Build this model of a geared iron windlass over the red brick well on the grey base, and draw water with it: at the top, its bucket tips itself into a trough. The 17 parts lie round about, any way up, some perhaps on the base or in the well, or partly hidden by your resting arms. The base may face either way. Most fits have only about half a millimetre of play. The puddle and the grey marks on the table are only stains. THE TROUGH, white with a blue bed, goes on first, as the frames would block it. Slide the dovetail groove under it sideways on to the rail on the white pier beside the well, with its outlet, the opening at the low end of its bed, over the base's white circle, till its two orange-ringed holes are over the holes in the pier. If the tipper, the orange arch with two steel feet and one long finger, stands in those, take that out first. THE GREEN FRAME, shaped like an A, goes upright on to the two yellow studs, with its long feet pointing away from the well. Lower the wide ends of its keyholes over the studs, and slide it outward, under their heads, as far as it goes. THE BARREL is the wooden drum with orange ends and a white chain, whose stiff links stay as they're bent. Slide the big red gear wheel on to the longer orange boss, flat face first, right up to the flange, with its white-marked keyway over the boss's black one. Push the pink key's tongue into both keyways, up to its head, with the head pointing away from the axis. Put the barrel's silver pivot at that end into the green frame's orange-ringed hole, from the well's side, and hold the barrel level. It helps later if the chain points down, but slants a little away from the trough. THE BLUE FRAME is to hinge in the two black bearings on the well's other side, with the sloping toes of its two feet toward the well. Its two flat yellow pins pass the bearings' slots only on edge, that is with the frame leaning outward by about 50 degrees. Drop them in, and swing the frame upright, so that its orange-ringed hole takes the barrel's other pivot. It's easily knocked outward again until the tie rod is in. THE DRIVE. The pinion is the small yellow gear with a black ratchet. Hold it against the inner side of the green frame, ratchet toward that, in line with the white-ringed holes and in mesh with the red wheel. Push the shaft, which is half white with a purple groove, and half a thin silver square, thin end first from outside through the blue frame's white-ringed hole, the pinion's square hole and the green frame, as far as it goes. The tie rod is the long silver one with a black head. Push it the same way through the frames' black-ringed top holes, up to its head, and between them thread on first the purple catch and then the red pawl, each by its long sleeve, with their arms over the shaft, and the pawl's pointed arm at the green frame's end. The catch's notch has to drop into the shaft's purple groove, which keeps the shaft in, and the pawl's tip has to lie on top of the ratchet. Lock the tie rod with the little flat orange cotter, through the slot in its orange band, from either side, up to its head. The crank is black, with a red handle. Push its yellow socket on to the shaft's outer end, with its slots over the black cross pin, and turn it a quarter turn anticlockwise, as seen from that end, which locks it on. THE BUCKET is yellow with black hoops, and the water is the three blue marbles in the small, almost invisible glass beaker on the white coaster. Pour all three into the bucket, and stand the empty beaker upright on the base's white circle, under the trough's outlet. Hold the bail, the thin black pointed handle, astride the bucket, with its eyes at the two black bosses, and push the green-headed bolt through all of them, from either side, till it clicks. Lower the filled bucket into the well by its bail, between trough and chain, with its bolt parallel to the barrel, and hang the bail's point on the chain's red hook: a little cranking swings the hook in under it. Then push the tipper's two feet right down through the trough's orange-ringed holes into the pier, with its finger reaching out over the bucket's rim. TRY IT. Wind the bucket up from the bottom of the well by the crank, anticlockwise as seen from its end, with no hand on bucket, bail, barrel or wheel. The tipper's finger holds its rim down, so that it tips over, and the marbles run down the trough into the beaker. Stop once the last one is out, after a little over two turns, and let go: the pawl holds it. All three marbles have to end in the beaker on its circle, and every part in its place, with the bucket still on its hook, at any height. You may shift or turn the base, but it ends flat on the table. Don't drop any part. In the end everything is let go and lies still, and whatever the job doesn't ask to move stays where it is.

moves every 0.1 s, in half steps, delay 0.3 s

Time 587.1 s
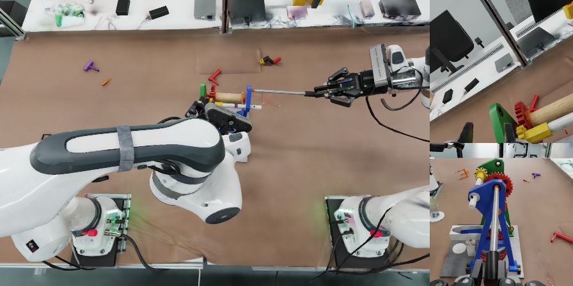C571 R579654344413548509509498600016e654569232 L490641331488540591584553488031e391565247

L416486543486484486500
L431488535488488489500
L428490536489488488500
L425494536487488487500
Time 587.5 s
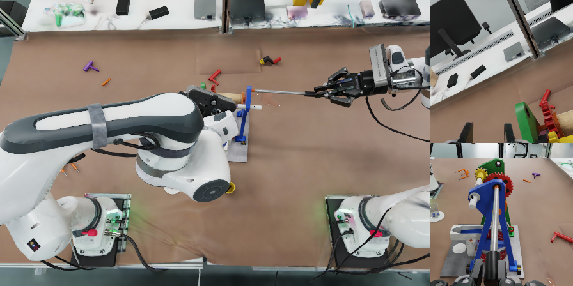C571 R579654344413548509509498600016e654569232 L479640338482545587588547494031e386564245

L417496541486486486500
L432494534487490487500
L429494534487488487500
L428496536486488486500
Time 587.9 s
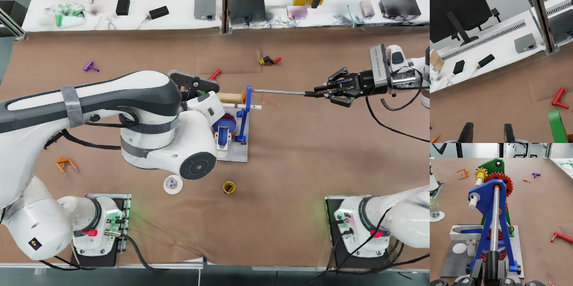C571 R579654344413548509509498600016e654569232 L469640345477550583591541500031e381564243

L420498540486486486500
L434496533487490487500
L433498535488488485500
L431500535487488484500
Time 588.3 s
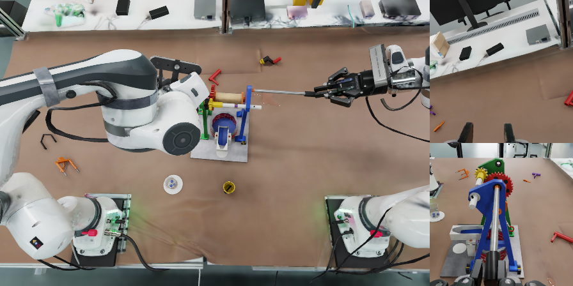C571 R579654344413548509509498600016e654569232 L459640351473556578593536506031e378564241

L423502540487486484500
L437500533487490487500
L434500533488488485500
L434502533488488485500
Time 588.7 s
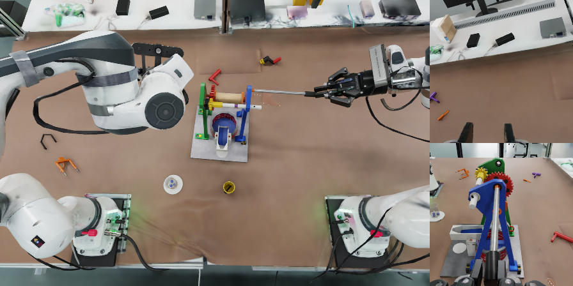C571 R579654344413548509509498600016e654569232 L450640357470561574594531512031e376564241

L427504540488486482500
L440502532488490485500
L438502535488488485500
L437504537488488485500
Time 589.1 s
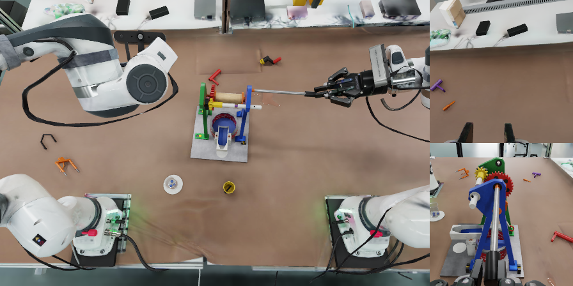C571 R579654344413548509509498600016e654569232 L438642365468567567595525521031e375564242

L432504544488486482500
L447502539489490483500
L446502545489490483500
L445506550489488483500
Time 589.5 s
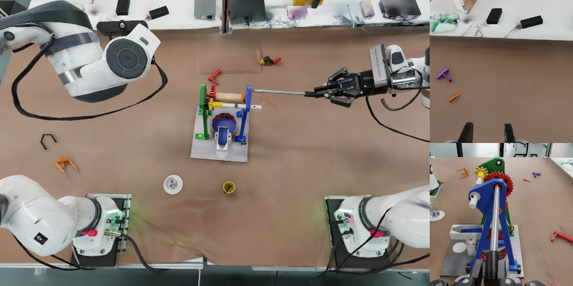C571 R579654344413548509509498600016e654569232 L427644370466572561594520528031e374564243

L439510555488486482500
L452508550490488486500
L451512556490488486500
L451514559488486485500
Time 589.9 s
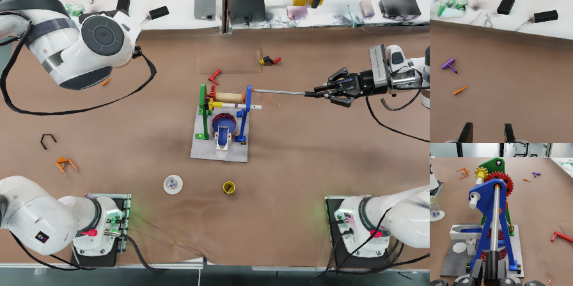C571 R579654344413548509509498600016e654569232 L416646376467577554592515535031e373564244

L442516565487486484500
L452512557490490486500
L450512560492488487500
L447514561490488486500
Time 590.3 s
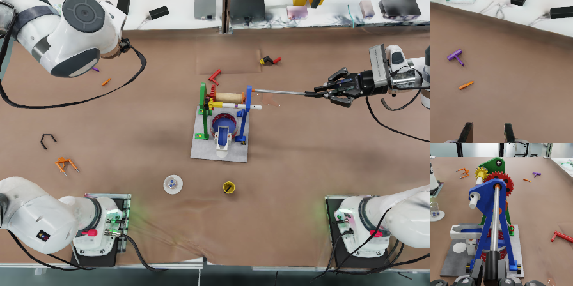C571 R579654344413548509509498600016e654569232 L407648381467582547590511543031e373564248

L439516565489486483500
L451512559492490487500
L446514563492488487500
L446518563493486486500
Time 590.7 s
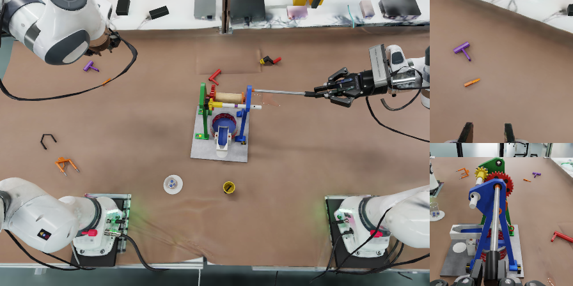C571 R579654344413548509509498600016e654569232 L398651388469586540586508550031e375564254

L440520568491484484500
L449516562493488488500
L445518564493488488500
L444520566493488486500
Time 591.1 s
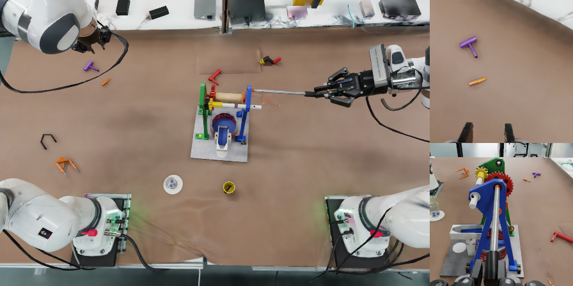C571 R579654344413548509509498600016e654569232 L390654393471590534583506556031e377564259

L437524569491486484500
L444518561493490488500
L442520562492488490500
L442522562493488488500
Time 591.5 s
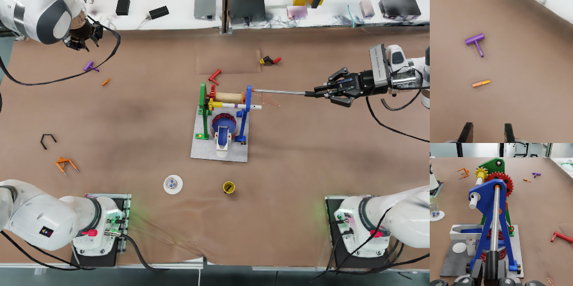C571 R579654344413548509509498600016e654569232 L379659400475593526577503564031e379566268

L435526565490486486500
L443520556492488490500
L442524558492488490500
L444528559491488489500
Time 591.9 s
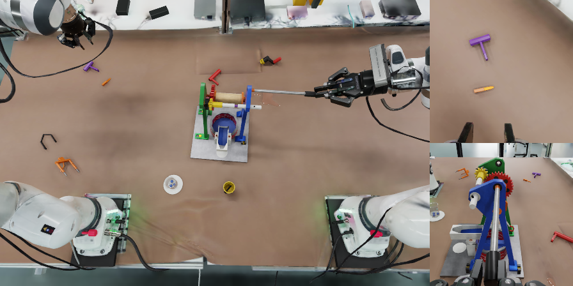C571 R579654344413548509509498600016e654569232 L370663407479595521572501570031e381569277

L437532561490486486500
L446526555492490490500
L442530558492490490500
L444536559492490487500
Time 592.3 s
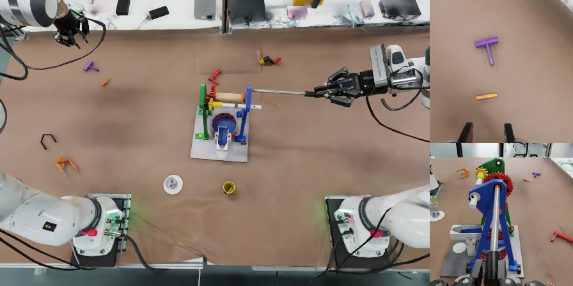C571 R579654344413548509509498600016e654569232 L362668413483597515565500576031e382573287

L439540563492488487500
L449532555493492488500
L449538558493492488500
L454544558493490488500
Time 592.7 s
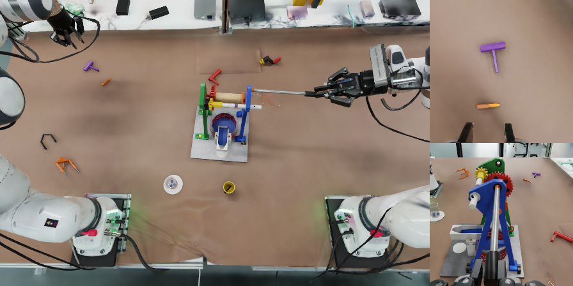C571 R579654344413548509509498600016e654569232 L353674418487599509559500581031e381579297

L450550560493490488500
L457542553495492489500
L458550552495494489500
L462556549496494488500
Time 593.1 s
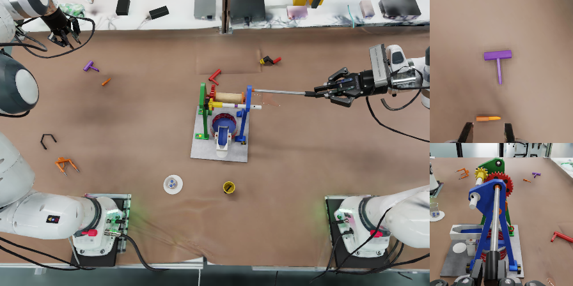C571 R579654344413548509509498600016e654569232 L345681424491600504553501585031e378587307

L461564551496494488500
L467552545499496490500
L473558540500496493500
L482556534500498493500
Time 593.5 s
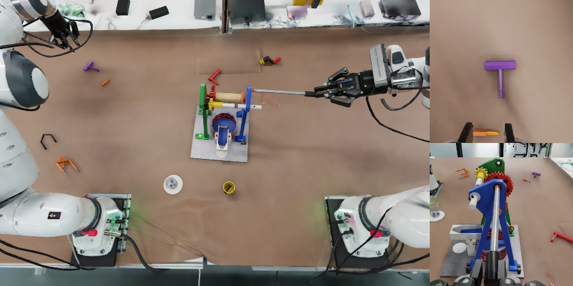C571 R579654344413548509509498600016e654569232 L338690428495600500548503588031e373597315

L488552528500498493500
L492544526500498493500
L494536523
L497528519
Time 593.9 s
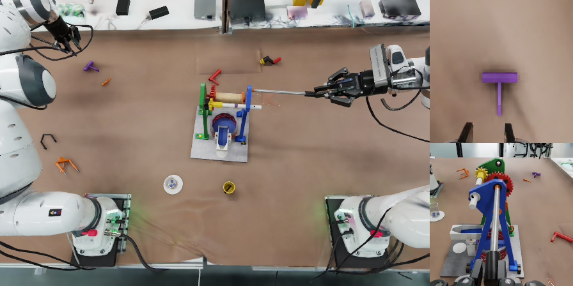C571 R579654344413548509509498600016e654569232 L333700432498600498545503589031e369607321

L501522517
L502516516
L502512516
L500512514505500496500
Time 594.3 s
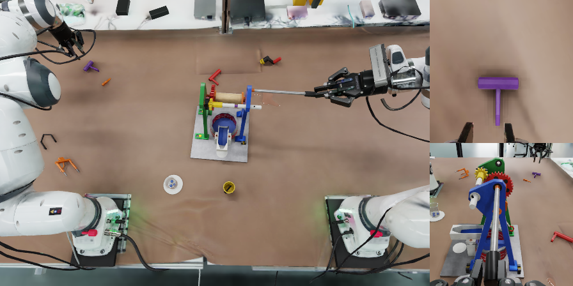C571 R579654344413548509509498600016e654569232 L332707433499600497544504590031e367612324

L499512516507500497500
L498514518507500497500
L499510516507500497500
L499506516505500496500
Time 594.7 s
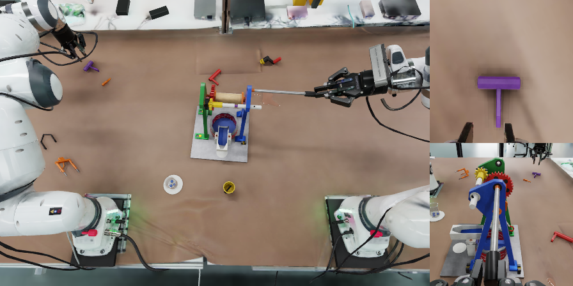C571 R579654344413548509509498600016e654569232 L333710433499600495545505589031e367614324

L499500516505500496500
L499496516507500497500
L499496516507500497500
L499496516507500497500
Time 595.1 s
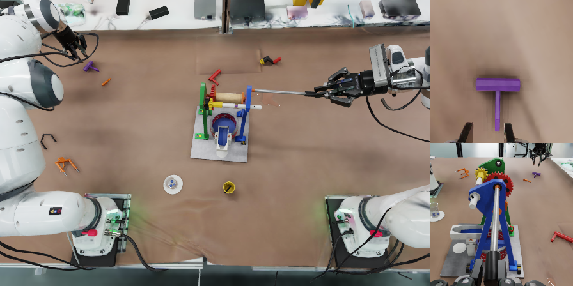C571 R579654344413548509509498600016e654569232 L333712433499600496545504589031e367615325

L500496514505500496500
L500496514505500496500
L498496513
L499496512
L499496512
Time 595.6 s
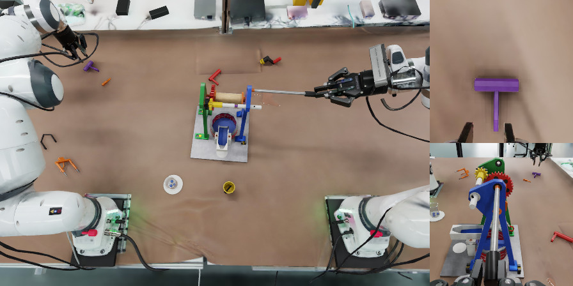C571 R579654344413548509509498600016e654569232 L333712433499600496544504590031e367615325

L499496512
L499496512
L498496511
L498496511
L499496512
L499496512
L499496512
L499496512
L499496512
L498498511
L497500508
L498502503
L499504502
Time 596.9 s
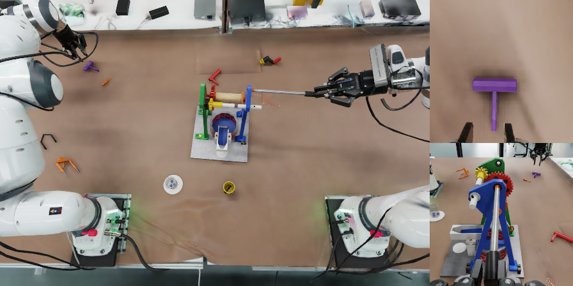C571 R579654344413548509509498600016e654569232 L333712434500600497544502590031e367615325

L501502503
hold
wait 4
L499520502
L497538501
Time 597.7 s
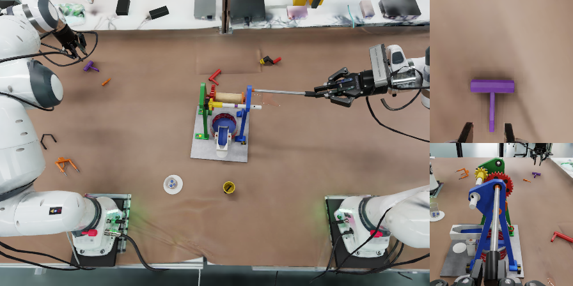C571 R579654344413548509509498600016e654569232 L333712435500600498544502590031e367615325

L498554499
L498564499498502499500
L499558497
L500550500
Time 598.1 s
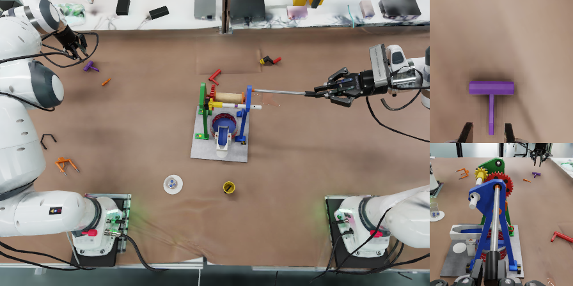C571 R579654344413548509509498600016e654569232 L332713435500600498545502589031e366616325

L501536503
L502526501
L502520501
L502518501
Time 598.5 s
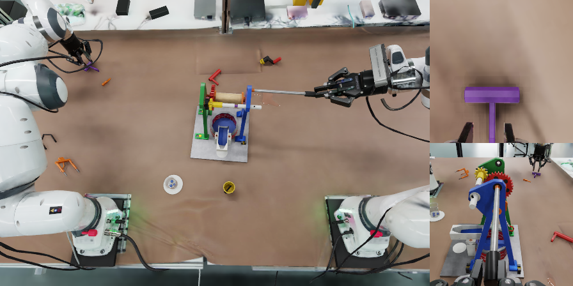C571 R579654344413548509509498600016e654569232 L332724434501600497545502589031e366621327

L502514501
L500514500
L500514500
L500514500
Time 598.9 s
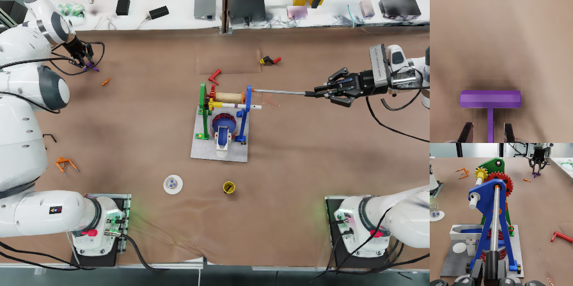C571 R579654344413548509509498600016e654569232 L332728434501600497545502589031e365623327

L502514501
L502510501
L502506501
hold
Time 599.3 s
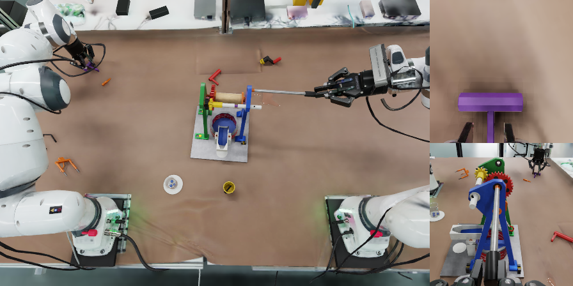C571 R579654344413548509509498600016e654569232 L332730434501600497545502589031e365624327

hold
hold
hold
hold
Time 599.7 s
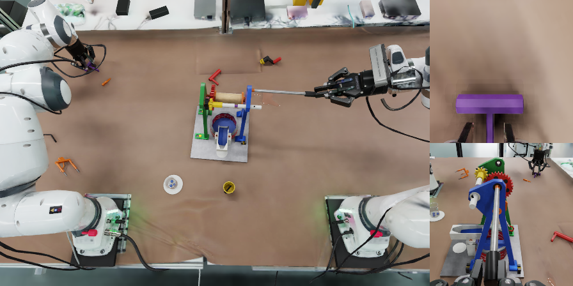C571 R579654344413548509509498600016e654569232 L332731434501600497545502589031e365625328

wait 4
L501498498500500500470
L501498498500500500470
L501498498500500500471
L501500498500500500486
L501500498500500500494
L501500498500500500494
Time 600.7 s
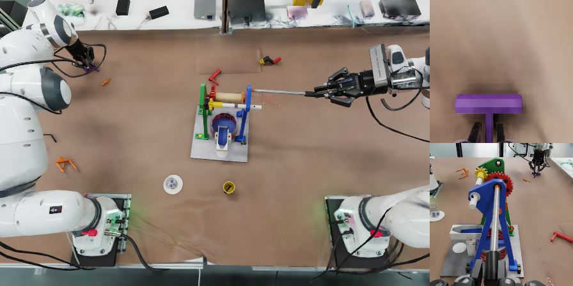C571 R579654344413548509509498600016e654569232 L332731435501600497545502589011e365625328

L501500498500500500494
hold
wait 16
L499480497
L501458498
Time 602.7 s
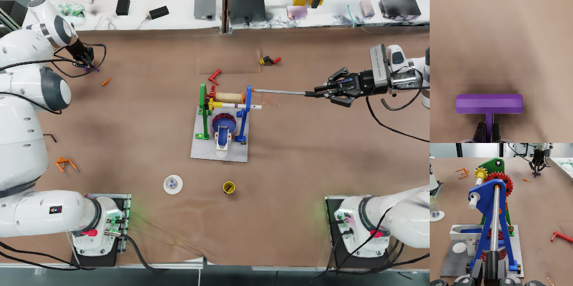C571 R579654344413548509509498600016e654569232 L332731435501600498545502589006e365625328

L505432496
L510408492
L534386477497506501494
L555372465496510499494
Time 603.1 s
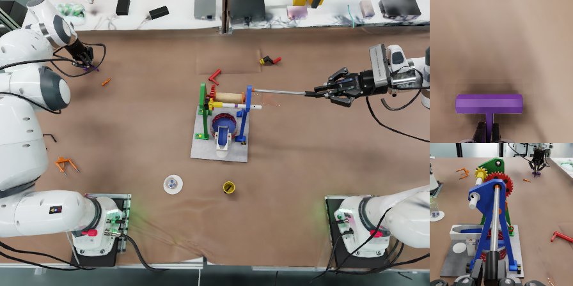C571 R579654344413548509509498600016e654569232 L332729435501600498545501589006e365623327

L579370447494516501494
L591372436495518504494
L599382424494522506494
L602392419496522507494
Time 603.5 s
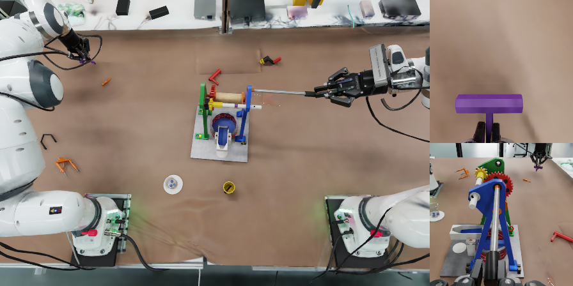C571 R579654344413548509509498600016e654569232 L337715435503600500547499588006e368613324

L603400418496524507494
L601404418497524508494
L600408423497524508494
L599410424499524509494
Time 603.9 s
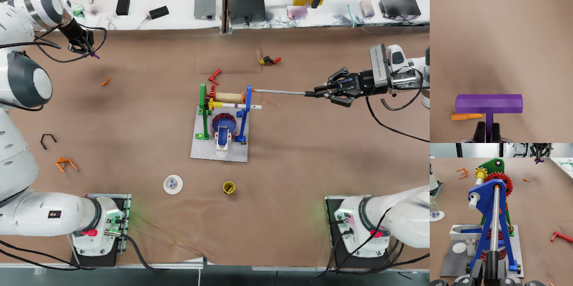C571 R579654344413548509509498600016e654569232 L354698427504600499556498583006e375597315

L586422432499520509494
L573432441499518509494
L562440447499514509494
L534454463499510509494
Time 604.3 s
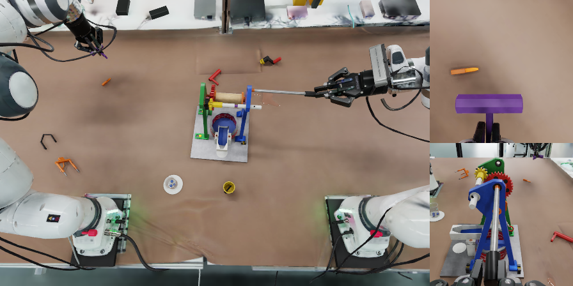C571 R579654344413548509509498600016e654569232 L372685417504600499565498576006e380584303

L534454467501508510494
L537452467501510510494
L549446463501510510494
L539452471499508512494
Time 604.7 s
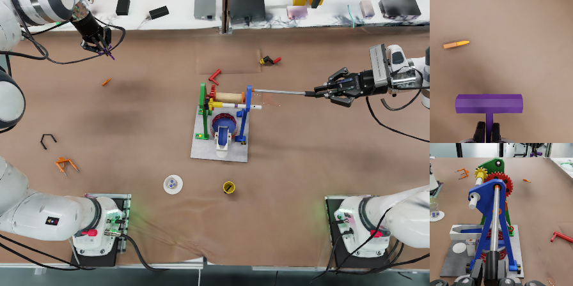C571 R579654344413548509509498600016e654569232 L385678409505600499572497569006e382578295

L540450469499508512494
L543450468501508510494
L551446467501510510494
L537454474501506510494
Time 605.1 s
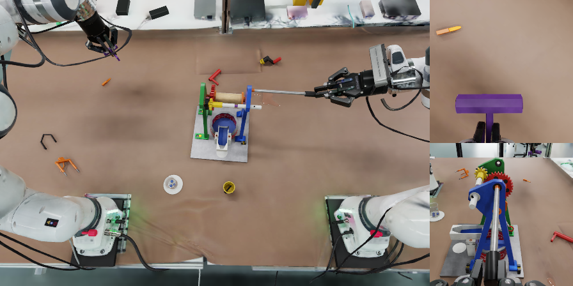C571 R579654344413548509509498600016e654569232 L394673404505600499577497564006e384574290

L538452472502506511494
L541450472502506511494
L551448467502508511494
L537454474502506511494
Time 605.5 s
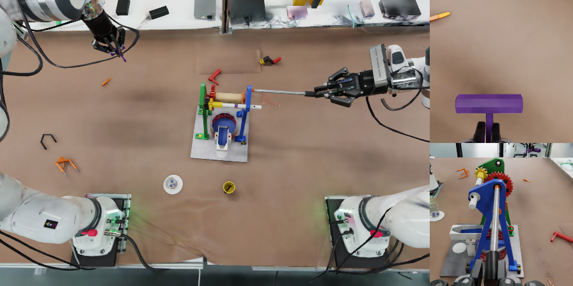C571 R579654344413548509509498600016e654569232 L404669399505600498581497559006e385572285

L539452473502506511494
L542452473502508511494
L551450471502508511494
L536456478502506511494
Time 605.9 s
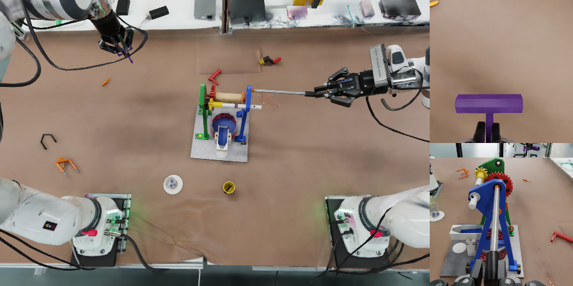C571 R579654344413548509509498600016e654569232 L413664394505600498584497554006e386570280

L539454478502506511494
L542454477502506511494
L551450474503508509494
L538456482505506511494
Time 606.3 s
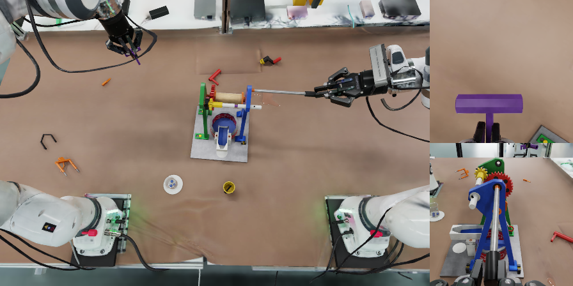C571 R579654344413548509509498600016e654569232 L423660388505600498588497548006e386569277

L541454482505506511494
L543454478505506511494
L553450475505508511494
L539456485505506511494
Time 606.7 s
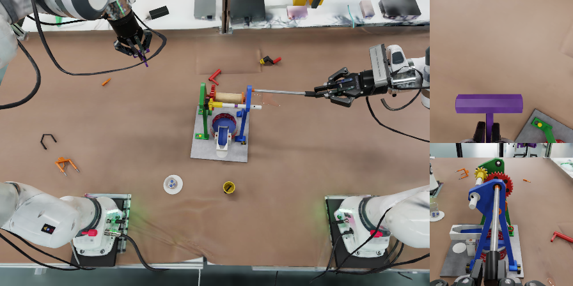C571 R579654344413548509509498600016e654569232 L433656383505600498591497542006e387568274

L543454486505506511494
L546452485505506511494
L557450483505508511494
L544454491505504511494
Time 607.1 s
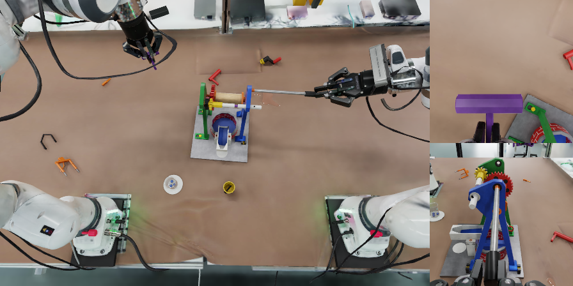C571 R579654344413548509509498600016e654569232 L443652377504600498593497536006e388567271

L547454491505506511494
L550454490505506511494
L559452487506508509494
L547458495506504509494
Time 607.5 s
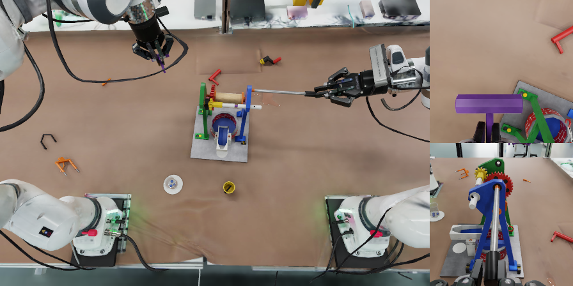C571 R579654344413548509509498600016e654569232 L452649371504600498595497530006e390567270

L549460495506506509494
L554460495506506509494
L564458490506508509494
L552464498505504511494
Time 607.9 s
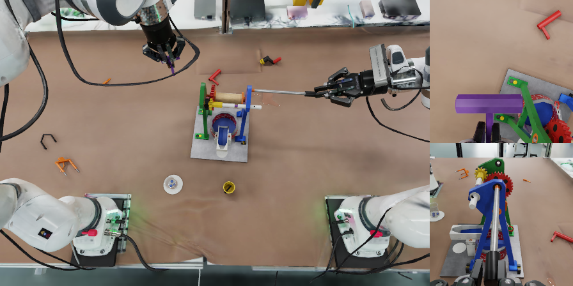C571 R579654344413548509509498600016e654569232 L461646366504600498597497524006e391567269

L558468500505506511494
L562470501506506509494
L573470498506508509494
L559474506506504509494
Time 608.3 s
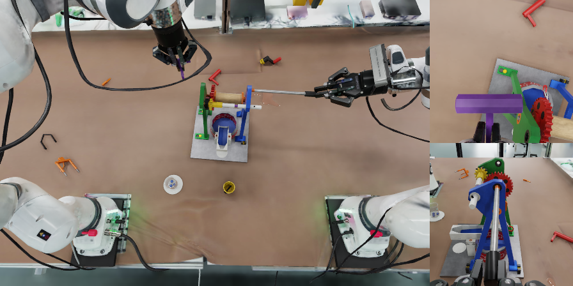C571 R579654344413548509509498600016e654569232 L471642359504600498599497517006e393567268

L563474503506504509494
L567476501506506509494
L574476497506508509494
L560478504506504509494
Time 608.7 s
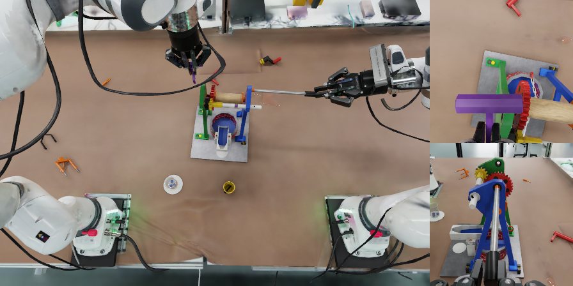C571 R579654344413548509509498600016e654569232 L481640354503600498599497510006e396568270

L564482505507504507494
L568486502507506507494
L577488496507508507494
L563488503506504506494
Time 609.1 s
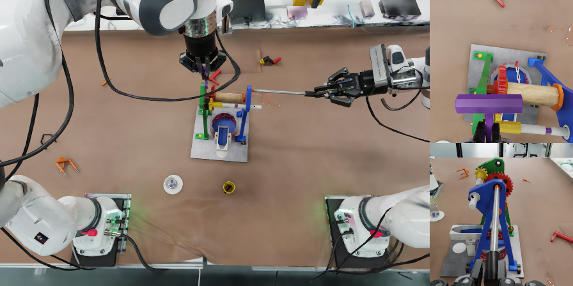C571 R579654344413548509509498600016e654569232 L492639349503600498600497503006e400570271

L564498505506504506494
L566508506506504506494
L561512510507502507494
L555526511507502507494
